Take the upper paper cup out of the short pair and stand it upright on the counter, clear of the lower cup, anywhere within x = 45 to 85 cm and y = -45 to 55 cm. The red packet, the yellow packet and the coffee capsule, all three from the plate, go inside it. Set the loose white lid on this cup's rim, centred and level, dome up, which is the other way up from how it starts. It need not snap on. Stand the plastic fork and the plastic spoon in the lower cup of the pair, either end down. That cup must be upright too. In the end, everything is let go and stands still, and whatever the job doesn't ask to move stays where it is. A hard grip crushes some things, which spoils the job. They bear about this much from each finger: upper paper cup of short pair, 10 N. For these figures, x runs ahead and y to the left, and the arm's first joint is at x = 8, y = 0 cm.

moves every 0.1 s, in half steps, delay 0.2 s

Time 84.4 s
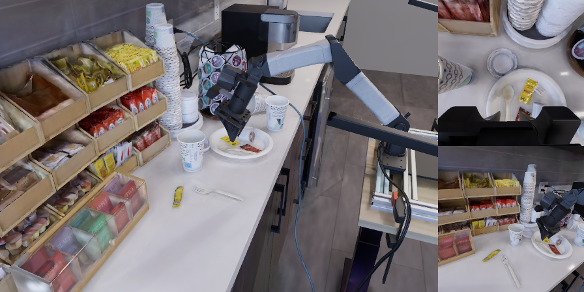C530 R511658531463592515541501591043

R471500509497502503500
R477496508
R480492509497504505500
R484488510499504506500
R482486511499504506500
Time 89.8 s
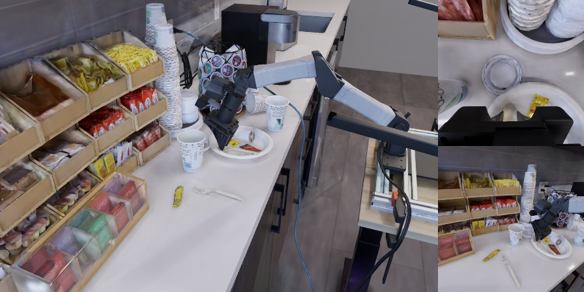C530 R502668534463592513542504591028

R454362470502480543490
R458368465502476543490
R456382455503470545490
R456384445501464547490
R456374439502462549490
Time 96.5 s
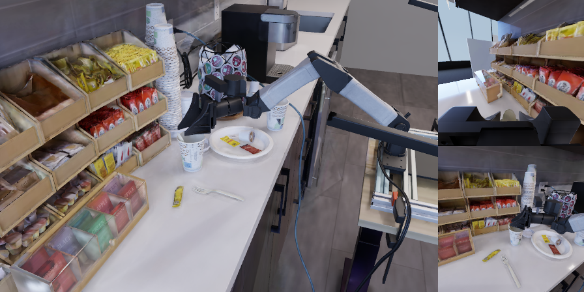C530 R469636503415500447447499585042

R502492501
R502492500
R501490498
R500488498
R500488498
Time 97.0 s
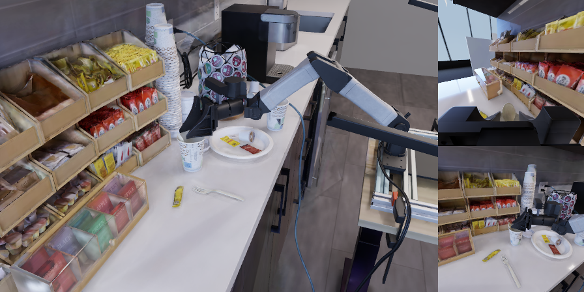C530 R470639504415502447447500585042

R500488498
R500488500
R500488498
R500488498
R500488500
R500488498
R500488500
R500488500
R500488500
R500492500
hold
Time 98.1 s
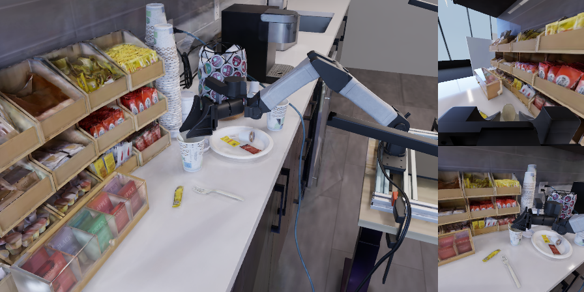C530 R470638504415502447447499585042

hold
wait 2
R515484509499500502500
R531464517499500506500
R553430530501500514500
R567402545503500520500
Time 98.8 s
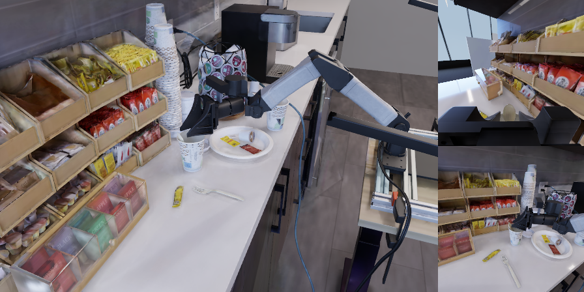C530 R472637504415502447447499585042

R576392549501510512500
R577400547500518502500
R567436529497528488500
R552472520495534481500
R541516523494542475500
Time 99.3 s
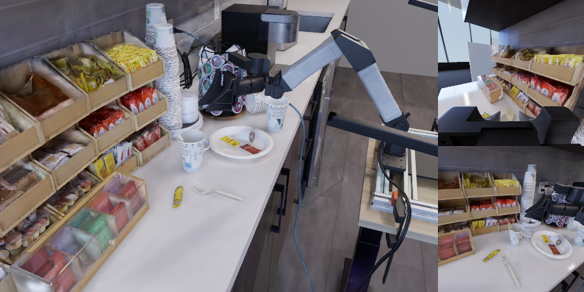C530 R487617512413498451451496587042

R535546524492544469500
R534560521492546467500
R532560523492548469500
R535554524493548471500
R535554526493550473500
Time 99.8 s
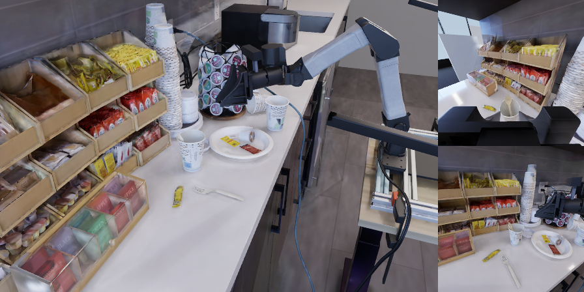C530 R498619515405514472472505596042

R538558528491550473500
R538562528491550471500
R540568527491550471500
R540566527493550471500
R542566527493550473500
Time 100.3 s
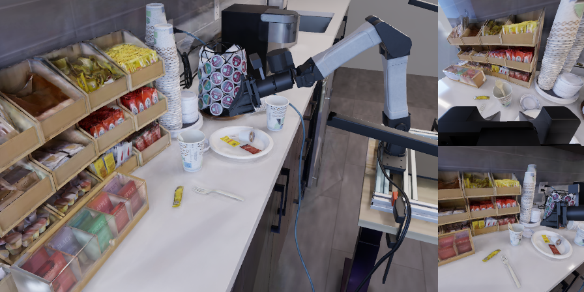C530 R506629519406533497500510599042

R541564525493550473500
R544566526494550475500
R543564524494550475500
R543566523494550475500
R540568521494550475500
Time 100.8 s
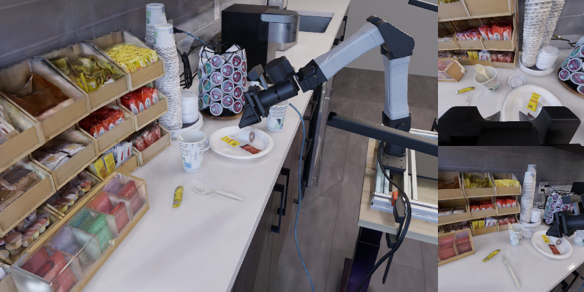C530 R516641523418553520529509595042

R529562520495548479505
R518558516496542483505
R507550513497536486500
R493532506497526495500
R490526502499522496500
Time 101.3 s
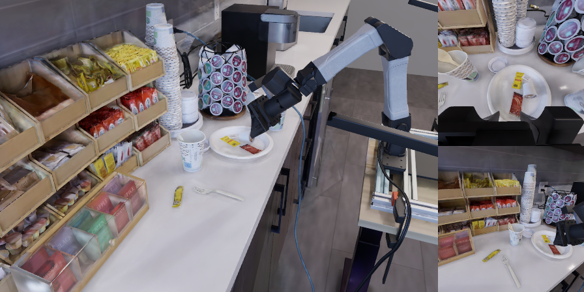C530 R528652527438569538554503584046

R490526500499518496500
R494530499499518494500
R494534499499516494500
R492532500501516494500
R491530498501514494500
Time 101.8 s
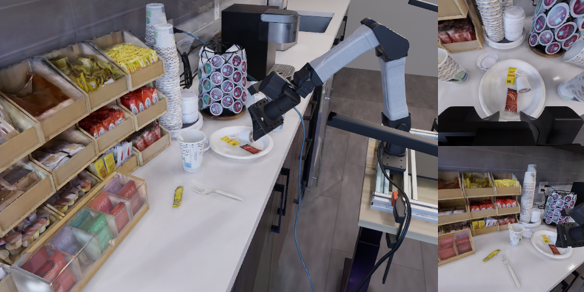C530 R531655528446572543564501577046

R491530498501514494500
R489526497501510496500
R485522496502508500500
R483518496
R483518496
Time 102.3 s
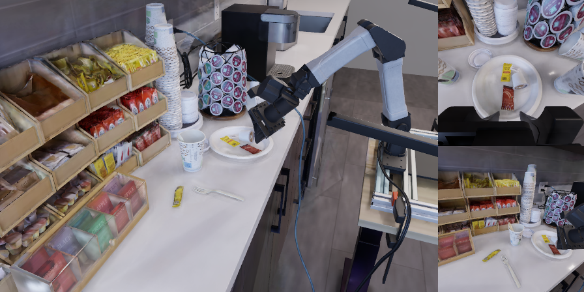C530 R533657529452575546569499573046

R485518496
R484518494
R486516495
R489508497
R492500500
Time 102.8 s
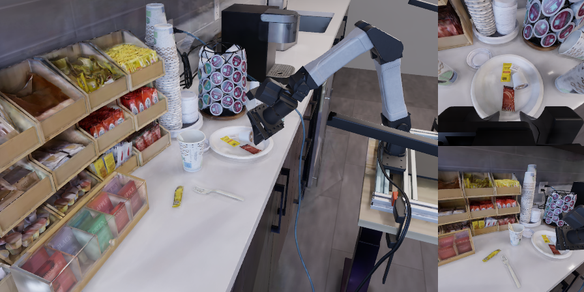C530 R532659528453575547570498572046

R494496499
R496498499
hold
hold
hold
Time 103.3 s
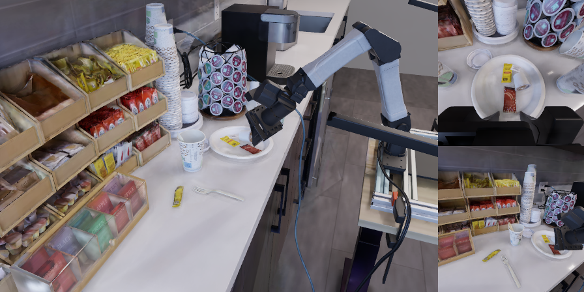C530 R531660528453574548570498571046

R492504510499500502500
R482508521499502504500
R472514529499504506500
R468518537498504507500
R479514534
R494518526
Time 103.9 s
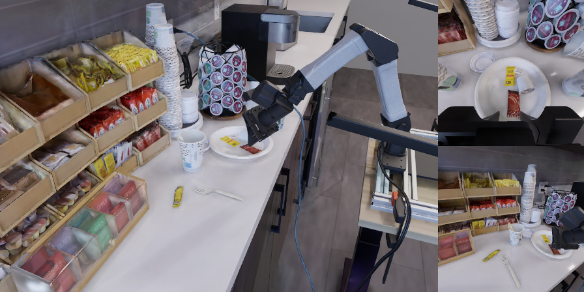C530 R526661529450572548571502570046

R497522515499498496500
R503528512498498492500
R509532512500498490500
R509520510498498492500
R507516511499498494500
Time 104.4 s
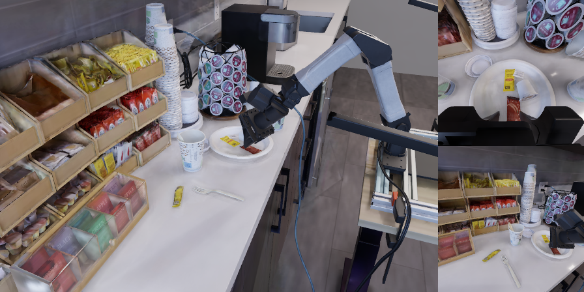C530 R524664532450571549572503569046

R509518510499498494500
R509520510498498492500
R511524512498498490500
R511524510498498490500
R511522510498498492500
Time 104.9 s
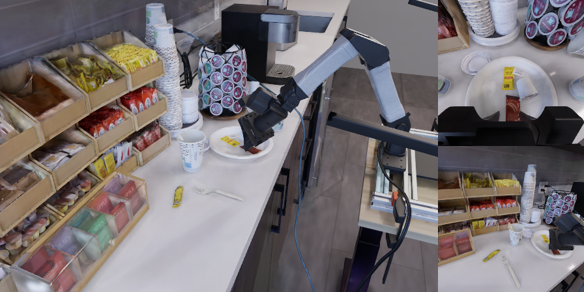C530 R524667532452572549572501569046

R511518510498500492500
R513518509498500492500
R511518510498500492495
R513518511498500492495
R513518511498500492495
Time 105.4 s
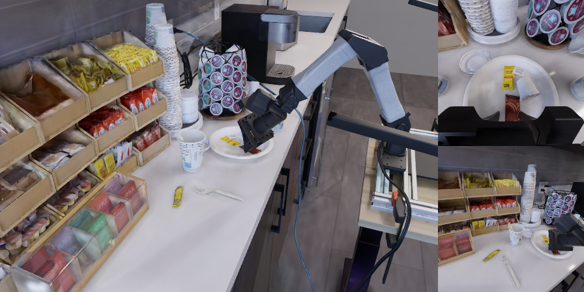C530 R524668532452572550572500569045

R515518511498498492500
R515518509498498492500
R514516507496498493500
R513516501497498495500
R512516499497498495495
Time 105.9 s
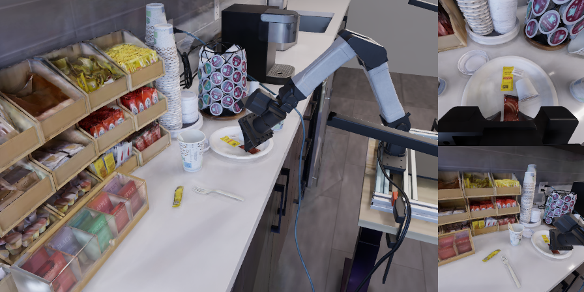C530 R524668533452573550572500569039

R512514499499500494495
R512514497
R511514493
R511514493
R509512494
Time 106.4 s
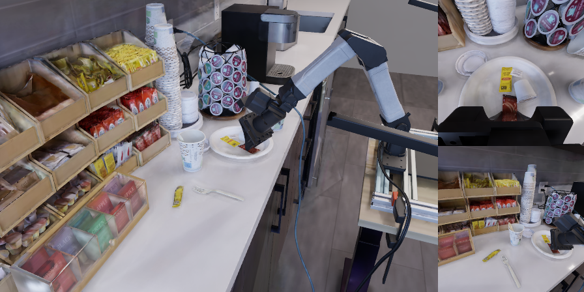C530 R524668534453573550572500569032

R509512496499500496495
R507510494500498498495
R507512494499498496495
R511512493
R509512496
R509512494
R509512494
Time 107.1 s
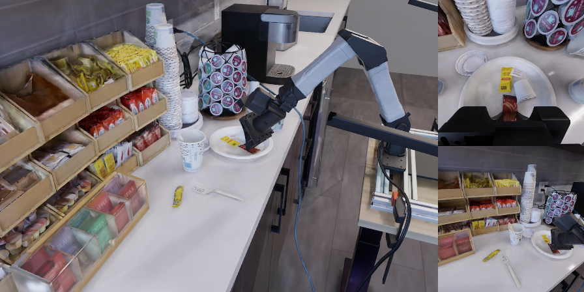C530 R524668534453573550572499569027

R507512494
R507512494
R507512494
R507512494
R507512496
R507512496
R507512496
R507512494
R507512494
R507512494
R507512496
R507510496
R507512496
R507512494
R507512494
R507512494
R507512496
R507512496
R507512496
R505500495498500500495
R502488493499500502495
R499478496499500504495
R497468497498500509500
R495468495498500509500
R497470495498500509500
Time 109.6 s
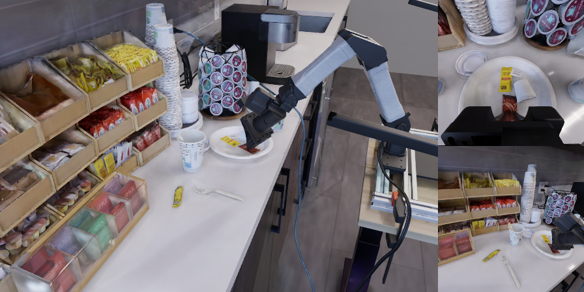C530 R524668534453573550572500569020

R495470495498500509500
R497470497499500506500
R497470497499500506500
R495470497498500509500
R494470499500500508500
R490472500500500508500
R488472501502502508500
R486472503502502508500
R487474505502502510500
